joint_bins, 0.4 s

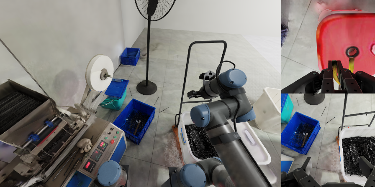R joints -72 -54 -112 -76 82 16, 376 -281 1113, 48 0 -88, -1 -100 -1, 88. L joints 153 -153 -90 -21 96 134, -400 -346 457, 4 -14 -99, 95 32 0, 11. Camera -118 43 1648, 69 4 -72, 5 -100 -1

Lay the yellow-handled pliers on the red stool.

128 128 128 128 128 128 255 127 121 131 131 128 127 0
